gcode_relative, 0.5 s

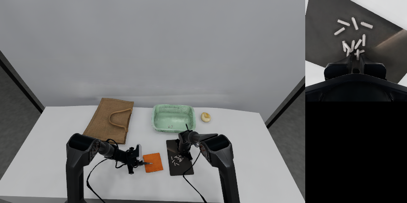R 347 -162 23, -1 -1 -100, 87 50 -2, 15. L 280 91 48, 9 -61 -78, 99 10 4, 13. Camera -89 -12 989, 67 4 -74, 4 -100 -2

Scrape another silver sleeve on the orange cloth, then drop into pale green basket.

T1 G91 G1 X-0.9 Y-0.2 Z-0.4 A0.0 B0.0 C0.3 S0.0
T2 G91 G1 X0.0 Y0.0 Z0.0 A0.0 B0.0 C0.0 S0.0
